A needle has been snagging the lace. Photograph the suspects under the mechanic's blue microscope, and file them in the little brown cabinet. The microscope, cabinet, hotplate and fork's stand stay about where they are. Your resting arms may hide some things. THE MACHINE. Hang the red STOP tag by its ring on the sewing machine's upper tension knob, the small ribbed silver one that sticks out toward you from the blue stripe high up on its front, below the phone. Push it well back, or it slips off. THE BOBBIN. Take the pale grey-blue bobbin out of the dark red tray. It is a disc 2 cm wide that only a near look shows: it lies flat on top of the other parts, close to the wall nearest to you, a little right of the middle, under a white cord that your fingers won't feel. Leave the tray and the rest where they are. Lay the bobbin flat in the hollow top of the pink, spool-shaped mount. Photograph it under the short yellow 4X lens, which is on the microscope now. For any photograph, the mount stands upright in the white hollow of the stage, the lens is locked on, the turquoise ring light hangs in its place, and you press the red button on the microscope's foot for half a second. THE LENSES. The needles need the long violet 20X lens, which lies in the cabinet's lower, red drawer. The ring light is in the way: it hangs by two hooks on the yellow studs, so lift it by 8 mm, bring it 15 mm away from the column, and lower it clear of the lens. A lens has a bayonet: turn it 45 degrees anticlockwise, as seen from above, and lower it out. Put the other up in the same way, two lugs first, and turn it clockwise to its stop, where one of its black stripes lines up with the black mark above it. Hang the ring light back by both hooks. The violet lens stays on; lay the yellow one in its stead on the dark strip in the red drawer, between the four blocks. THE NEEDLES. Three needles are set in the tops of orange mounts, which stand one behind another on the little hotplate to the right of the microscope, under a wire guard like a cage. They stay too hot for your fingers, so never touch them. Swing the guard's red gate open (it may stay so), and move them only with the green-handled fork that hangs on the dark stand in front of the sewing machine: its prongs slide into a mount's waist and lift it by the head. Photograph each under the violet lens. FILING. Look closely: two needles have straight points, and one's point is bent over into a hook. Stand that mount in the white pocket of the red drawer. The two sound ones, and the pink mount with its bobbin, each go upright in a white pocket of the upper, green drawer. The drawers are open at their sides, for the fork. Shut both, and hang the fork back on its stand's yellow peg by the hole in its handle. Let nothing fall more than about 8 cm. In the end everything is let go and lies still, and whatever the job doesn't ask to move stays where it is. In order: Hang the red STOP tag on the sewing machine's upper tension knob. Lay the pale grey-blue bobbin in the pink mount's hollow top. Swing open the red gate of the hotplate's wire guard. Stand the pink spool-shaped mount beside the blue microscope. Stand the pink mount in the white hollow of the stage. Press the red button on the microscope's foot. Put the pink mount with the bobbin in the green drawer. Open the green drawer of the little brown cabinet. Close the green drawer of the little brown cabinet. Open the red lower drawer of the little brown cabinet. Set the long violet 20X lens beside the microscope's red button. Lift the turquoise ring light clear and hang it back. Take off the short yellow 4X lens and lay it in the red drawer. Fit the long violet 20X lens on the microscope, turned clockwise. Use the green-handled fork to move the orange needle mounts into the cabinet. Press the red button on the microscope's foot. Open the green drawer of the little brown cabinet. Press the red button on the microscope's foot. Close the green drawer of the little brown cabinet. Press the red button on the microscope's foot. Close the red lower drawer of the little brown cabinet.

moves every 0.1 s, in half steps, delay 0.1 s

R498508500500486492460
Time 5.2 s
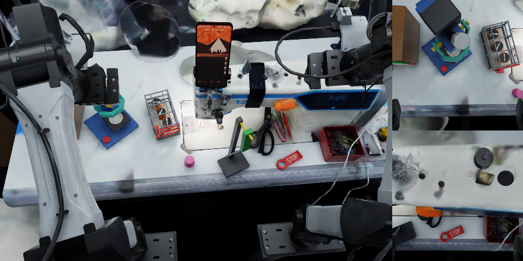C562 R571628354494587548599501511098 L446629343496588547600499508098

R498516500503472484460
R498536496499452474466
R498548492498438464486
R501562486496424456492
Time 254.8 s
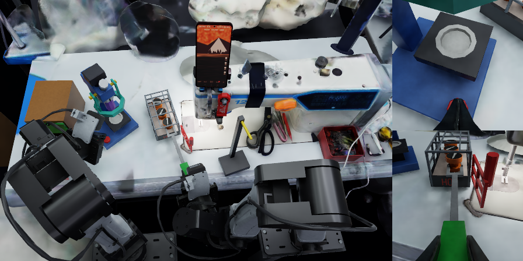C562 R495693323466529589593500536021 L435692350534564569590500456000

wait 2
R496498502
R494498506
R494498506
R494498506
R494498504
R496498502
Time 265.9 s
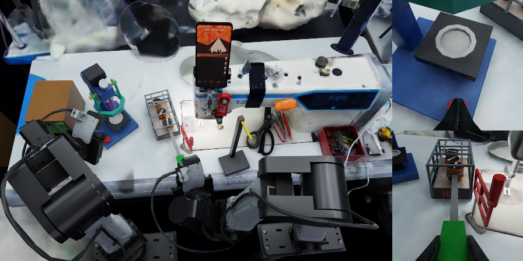C562 R492689327467529590594499535022 L435692350534564569590500456000

hold
R504500492
R511502486500504500490
R509500478
R505498476
R505498474
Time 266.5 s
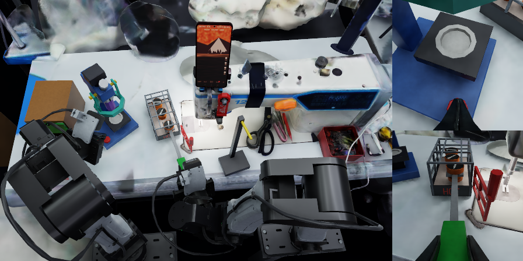C562 R493690325467529590594499534022 L435692350534564569590500456000

R505498474
R503496474
R505496476
R503494474
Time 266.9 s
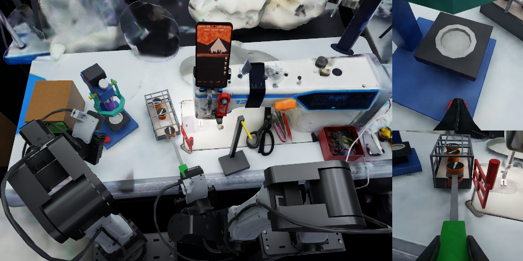C562 R494690320467529590594498535022 L435692350534564569590500456000

R503494472502502498490
R495484470500496496490
R489476469500492494490
R473460475498484500490
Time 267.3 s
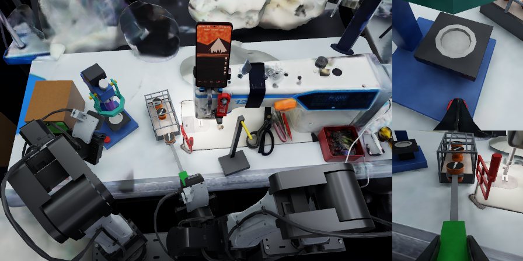C562 R494689315465530589593498537022 L435692350534564569590500456000

R457450478498476504490
R432444499500464508490
R407442514503454512490
R406462534506454506490
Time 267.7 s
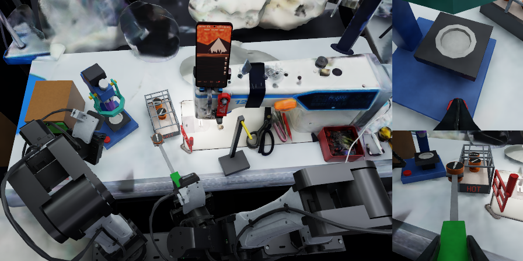C562 R488681314453529584588503548021 L435692350534564569590500456000

R408474540508454502490
R418494538506458496490
R426504535504462494490
R430500537502470498490
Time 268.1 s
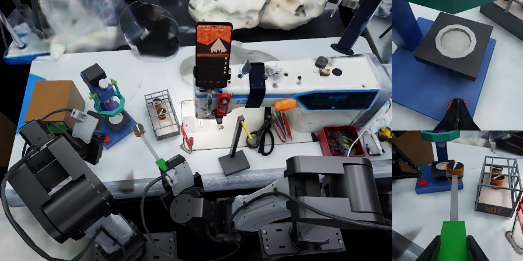C562 R480680322444529578581501558022 L435692350534564569590500456000

R430496541502476502490
R434494545502484504490
R440496547502490504490
R450494532502492506490
